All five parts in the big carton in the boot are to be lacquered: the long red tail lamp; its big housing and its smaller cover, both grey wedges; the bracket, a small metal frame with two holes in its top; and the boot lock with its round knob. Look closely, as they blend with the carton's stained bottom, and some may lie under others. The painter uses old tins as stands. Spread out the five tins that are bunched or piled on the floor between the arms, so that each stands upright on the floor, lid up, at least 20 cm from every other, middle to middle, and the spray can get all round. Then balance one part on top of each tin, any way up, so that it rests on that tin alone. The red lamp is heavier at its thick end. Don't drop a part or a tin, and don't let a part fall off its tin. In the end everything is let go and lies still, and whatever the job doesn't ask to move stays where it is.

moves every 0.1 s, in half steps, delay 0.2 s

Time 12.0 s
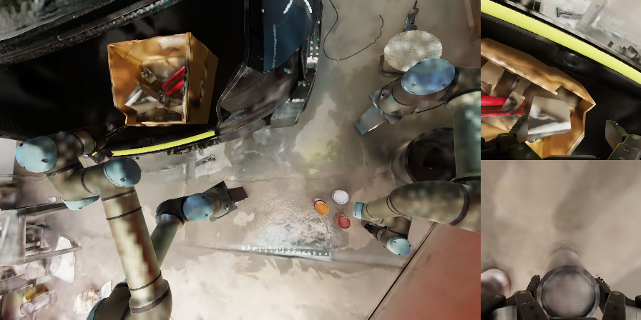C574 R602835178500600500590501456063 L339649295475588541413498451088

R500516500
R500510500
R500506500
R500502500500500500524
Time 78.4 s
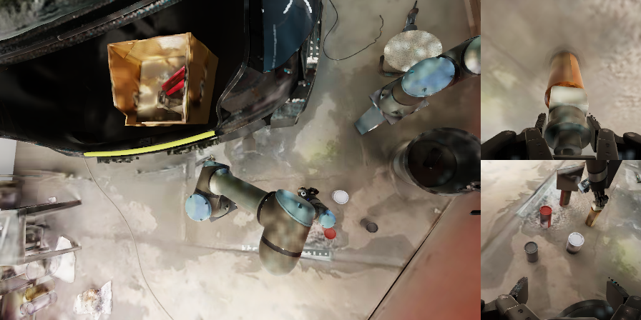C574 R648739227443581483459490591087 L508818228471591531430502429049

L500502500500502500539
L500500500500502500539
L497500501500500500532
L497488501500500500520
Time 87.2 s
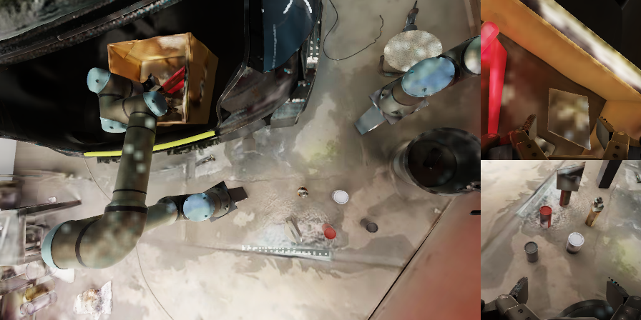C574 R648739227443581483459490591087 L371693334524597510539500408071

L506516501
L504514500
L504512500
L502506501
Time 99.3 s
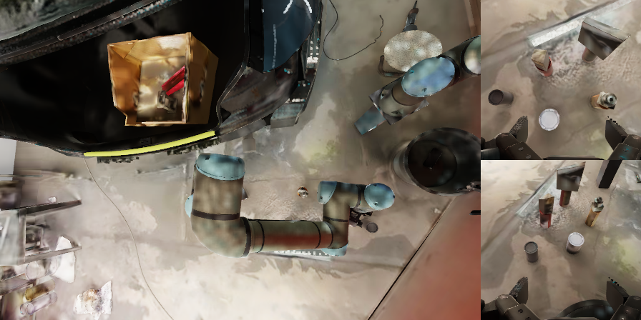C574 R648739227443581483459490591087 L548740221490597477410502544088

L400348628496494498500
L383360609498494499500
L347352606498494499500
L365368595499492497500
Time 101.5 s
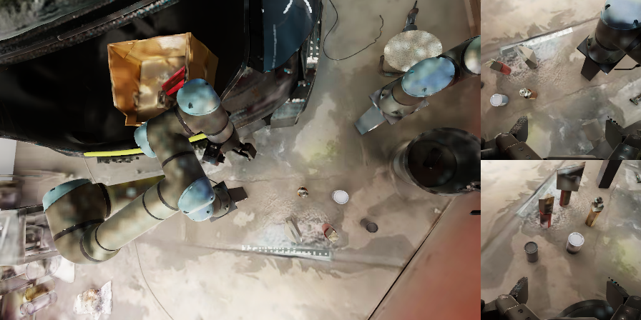C574 R648739227443581483459490591087 L451663270501597475405508530088

L326424599541482492500
L315424575541482497500
L323428547536484503500
L353440524528486506500
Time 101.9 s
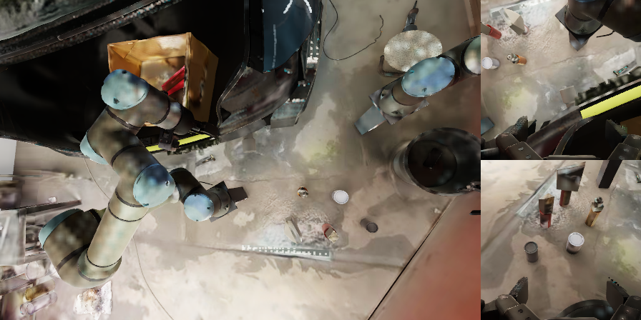C574 R648739227443581483459490591087 L424651289508600498403509523088

L406460510517492506500
L457482503508496501500
L491494500
hold
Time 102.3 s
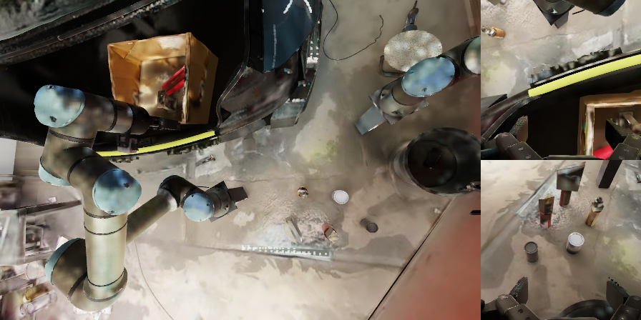C574 R648739227443581483459490591087 L401642293505599514401503516088

hold
hold
L498506514
L491524555499498502500
L472556610497496503500
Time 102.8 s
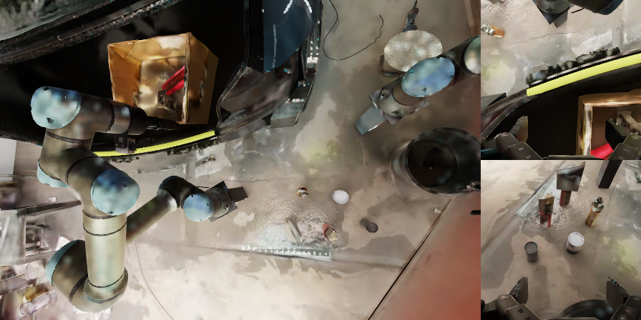C574 R648739227443581483459490591087 L399641293505599515401503516088

L442592658493494506500
L400626679493492506500
L358654673494492504500
L328670644493492501500
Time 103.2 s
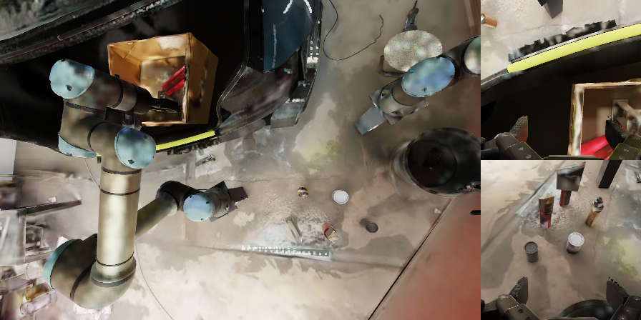C574 R648739227443581483459490591087 L392652315503599513401501513088

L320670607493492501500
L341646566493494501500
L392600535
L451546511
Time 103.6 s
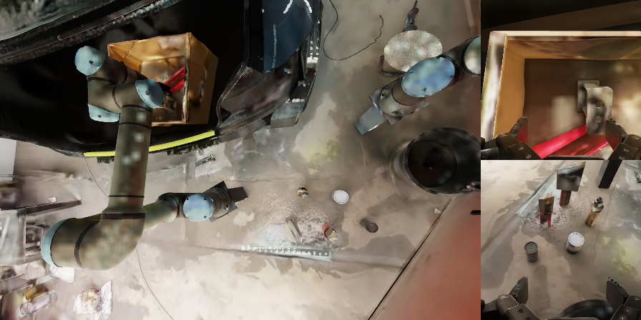C574 R648739227443581483459490591087 L362682340501600509400500508088

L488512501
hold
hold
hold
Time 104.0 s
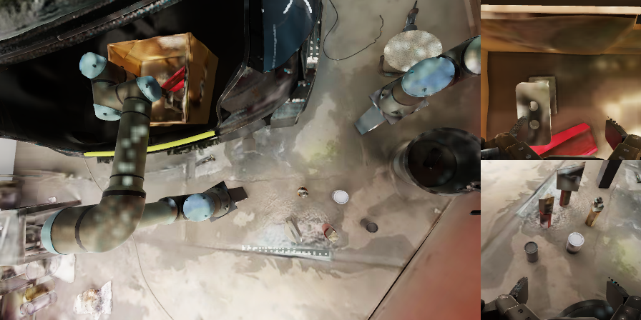C574 R648739227443581483459490591087 L353691343500600508400500508088

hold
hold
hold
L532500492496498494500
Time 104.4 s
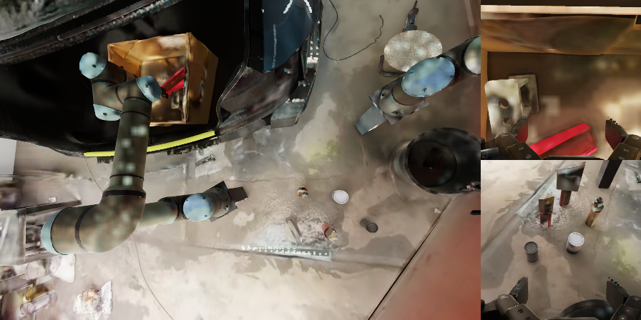C574 R648739227443581483459490591087 L353691342501600508400500508088

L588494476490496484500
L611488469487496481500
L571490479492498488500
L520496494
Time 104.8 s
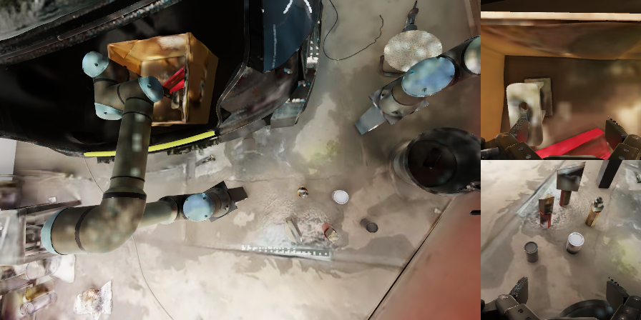C574 R648739227443581483459490591087 L361690340506600504400506506088

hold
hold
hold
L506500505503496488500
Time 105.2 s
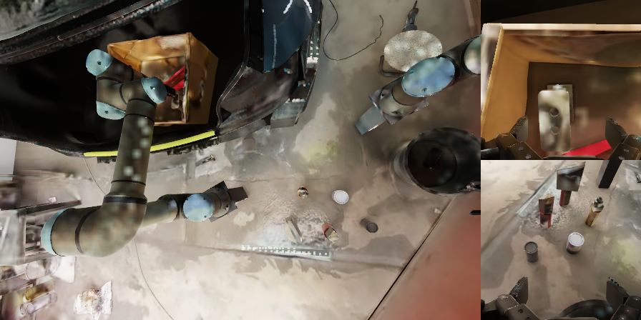C574 R648739227443581483459490591087 L367690338510600502401510505088

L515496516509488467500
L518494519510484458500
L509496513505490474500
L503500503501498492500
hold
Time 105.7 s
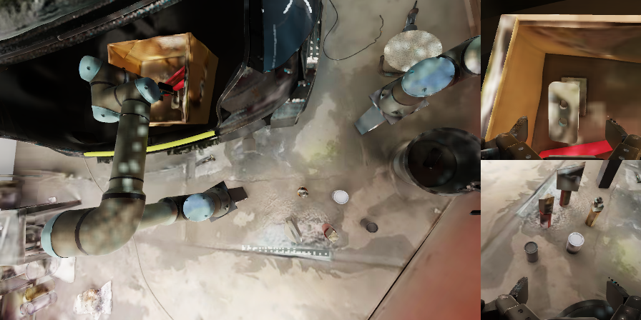C574 R648739227443581483459490591087 L369689340525596507403525500088

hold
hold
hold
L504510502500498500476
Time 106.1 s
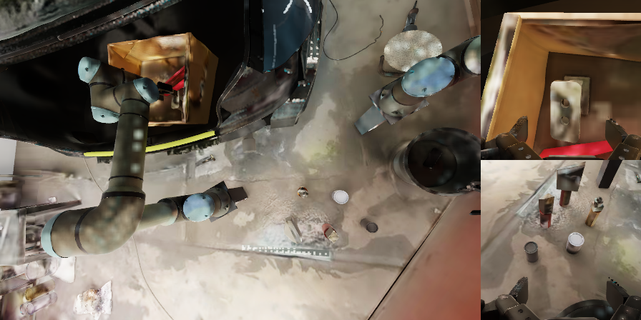C574 R648739227443581483459490591087 L370689341529595508404529499088

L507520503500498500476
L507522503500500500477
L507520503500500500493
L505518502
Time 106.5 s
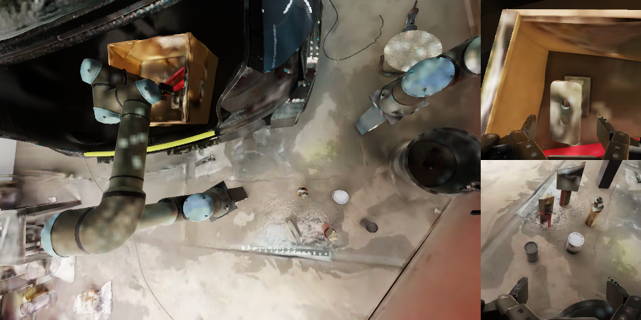C574 R648739227443581483459490591087 L370690341529595509404529498072

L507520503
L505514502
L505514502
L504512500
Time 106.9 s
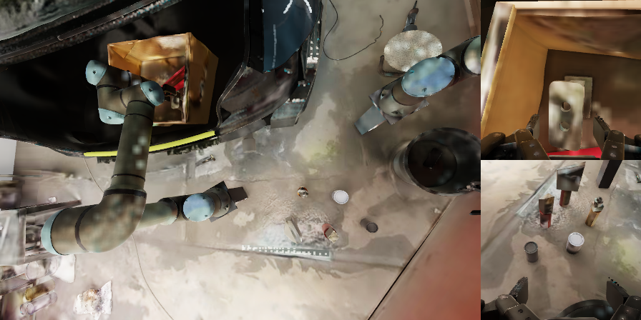C574 R648739227443581483459490591087 L371694341529595509404529498064

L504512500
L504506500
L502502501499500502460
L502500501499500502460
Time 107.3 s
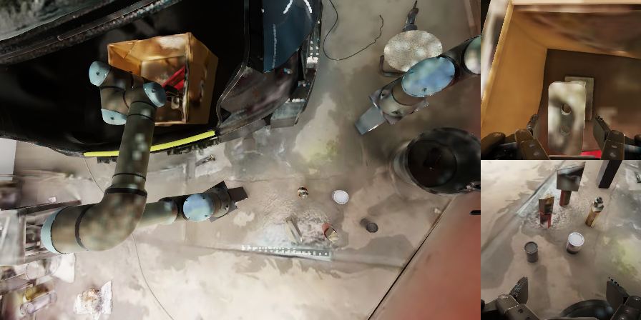C574 R648739227443581483459490591087 L372696341529595509404529498064

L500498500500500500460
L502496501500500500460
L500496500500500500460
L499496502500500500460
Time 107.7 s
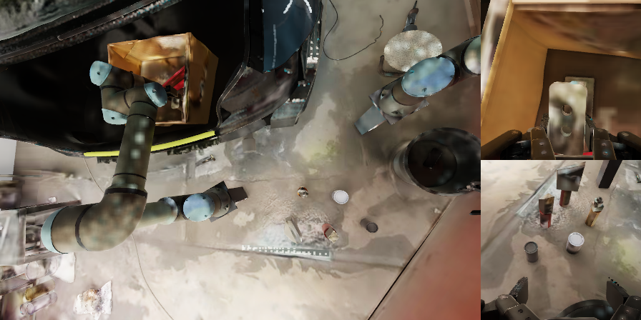C574 R648739227443581483459490591087 L372696341528596508404528498041

L499486502500502500460
L499476502
L500470500
L500468500
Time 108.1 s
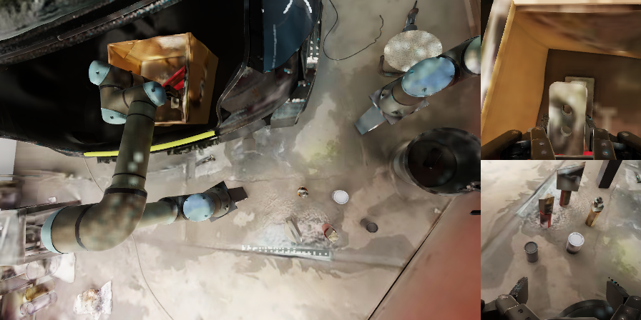C574 R648739227443581483459490591087 L372695342528596508404529499041

L500478500
L500490500
hold
hold
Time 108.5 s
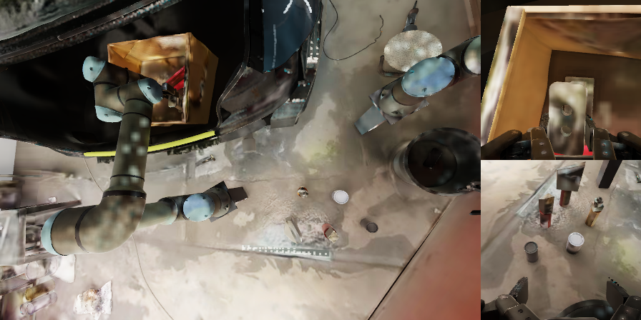C574 R648739227443581483459490591087 L372690342528596508404529499041

L504450500507508510490
L514344489520528529490
L521248463532546545490
L518264451530542540490
L509374467517522521490
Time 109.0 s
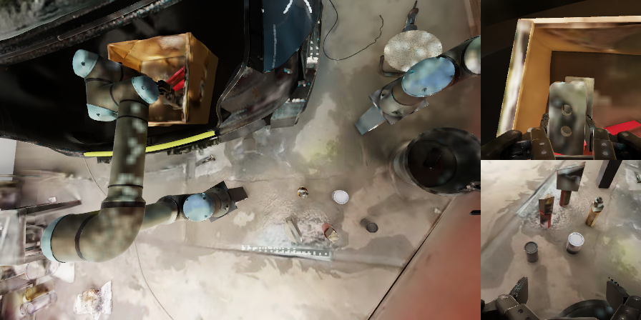C574 R648739227443581483459490591087 L373674340519597512402518510041

L502468490504506506490
hold
hold
hold
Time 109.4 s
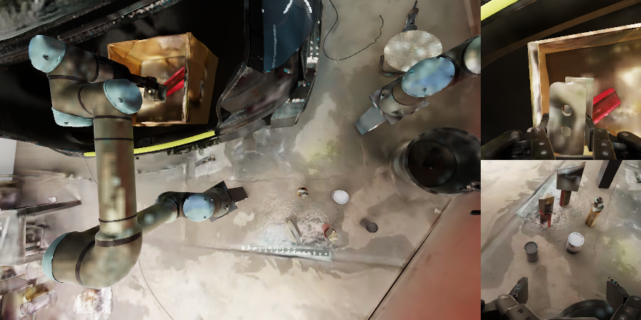C574 R648739227443581483459490591087 L375651335508598520403503525041

hold
L519492491498504499490
L570476461495516496490
L633452413491532491490
L677434360485548489490
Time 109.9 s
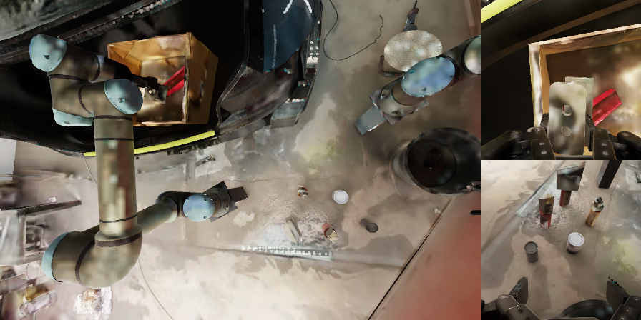C574 R648739227443581483459490591087 L375651335508598520403503526041

L684426311481558489490
L658428277478562490490
L613436264477560492490
L564448281480554495490
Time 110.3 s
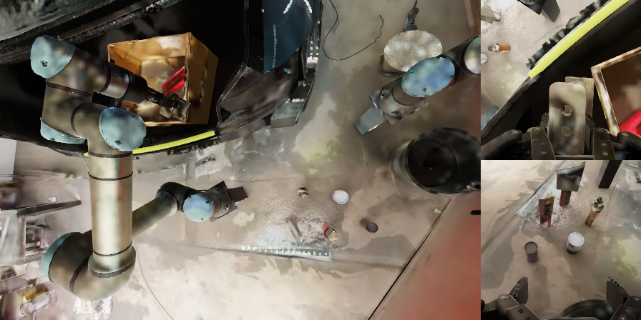C574 R648739227443581483459490591087 L407639307519598505417513554041

L527462323484544497490
L505478386490528498490
L500490452495512498490
L499498488
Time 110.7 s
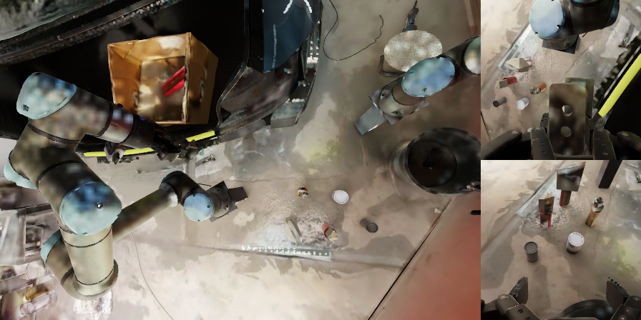C574 R648739227443581483459490591087 L419630270520597487439523575041

hold
hold
hold
L514504504497502501490
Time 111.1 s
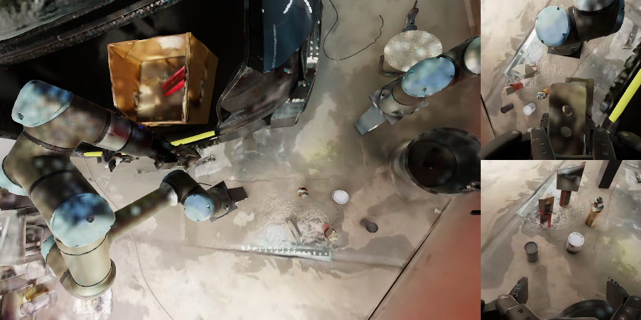C574 R648739227443581483459490591087 L419630266521597485441525577041

L556514517492512503490
L617532528485526504490
L676552529480538506490
L719576511474546508490
L749600478472550514490
L759620437471552515490
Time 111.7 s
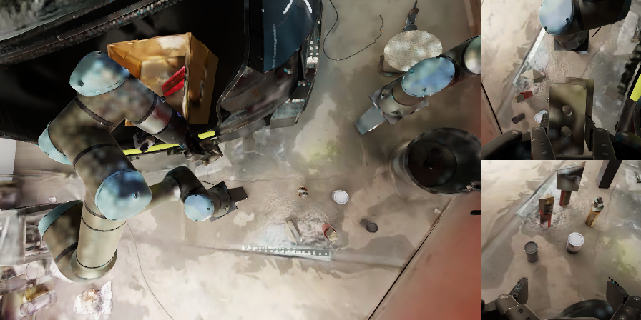C574 R648739227443581483459490591087 L442636270514595472454531583041

L744634397474552519490
L712636370477548518490
L667630363481542518490
L620606379486532516490
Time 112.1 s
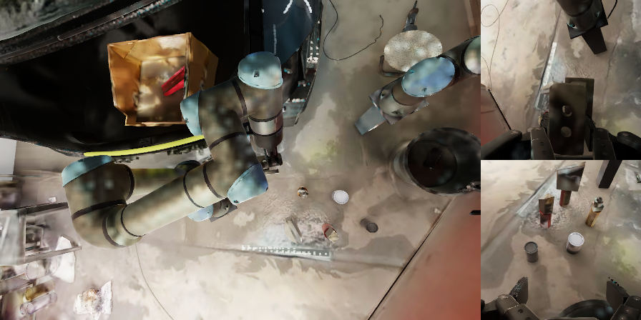C574 R648739227443581483459490591087 L487658258492589455479543588041

L570570418492520512490
L531530461498508505490
L507506490
hold
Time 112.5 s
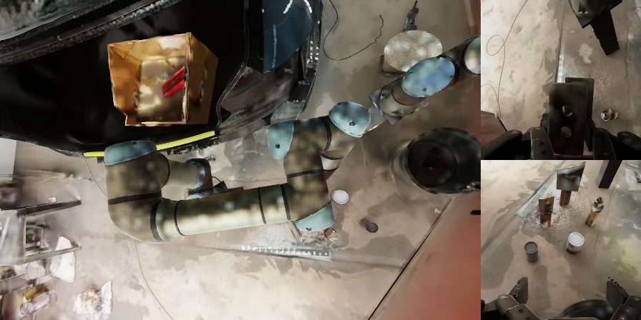C574 R648739227443581483459490591087 L507675239475583451491549587041

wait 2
L510504498
L537518495502502496490
L581542491502506495490
L624568483506510492490
L657594474507512490490
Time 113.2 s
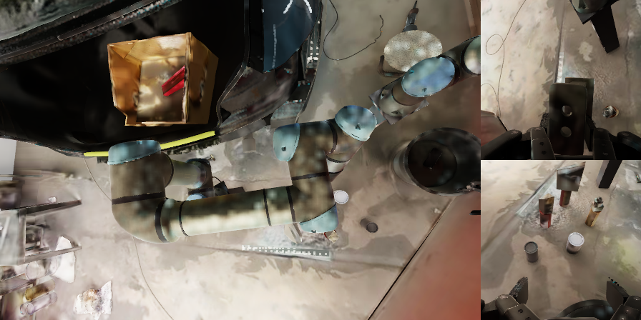C574 R648739227443581483459490591087 L512678238476584451492548587041

L680620461508514488490
L698648445508514486490
L707676426509516484490
L703700410509516484490
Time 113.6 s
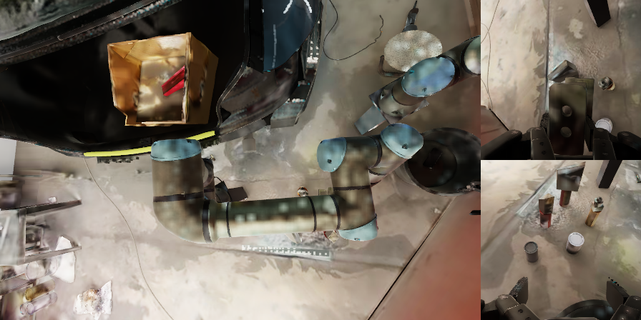C574 R648739227443581483459490591087 L536693233478587456501546589041

L690720395509518484490
L673736383507516484490
L603654423505510489490
L585658420505510489490
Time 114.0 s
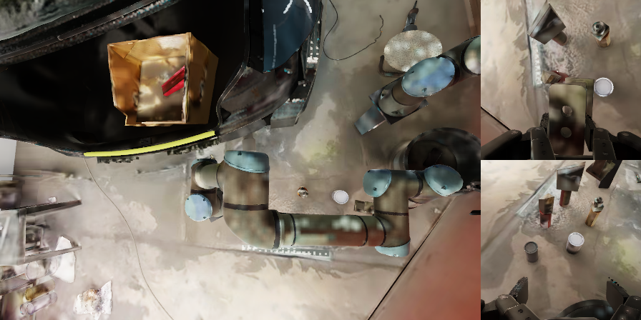C574 R648739227443581483459490591087 L578733215484592464517539591041

L581678407506512487490
L594738374506514483490
L567722385505512485490
L543696399504510486490
